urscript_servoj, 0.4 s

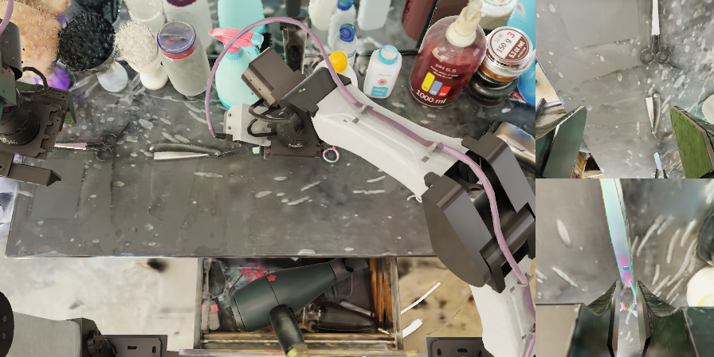R joints 42 125 99 -49 1 -47, 354 -23 39, 20 15 -97, 98 -3 19, 16. L joints 8 91 79 -68 -12 -72, 305 357 148, 13 23 -96, 98 -17 10, 85. Camera 6 4 848, 33 4 -94, 1 -100 -4
servoj([0.7390, 2.1849, 1.7200, -0.8578, 0.0220, -0.8133]) # right
rq_move(209) # right
servoj([0.1385, 1.5927, 1.3823, -1.1898, -0.2150, -1.2524]) # left
rq_move(5) # left

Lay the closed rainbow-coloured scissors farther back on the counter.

servoj([0.7360, 2.2304, 1.7192, -0.7973, 0.0643, -0.8004]) # right
rq_move(255) # right
servoj([0.1207, 1.6246, 1.4610, -1.3503, -0.3008, -1.3014]) # left
rq_move(1) # left
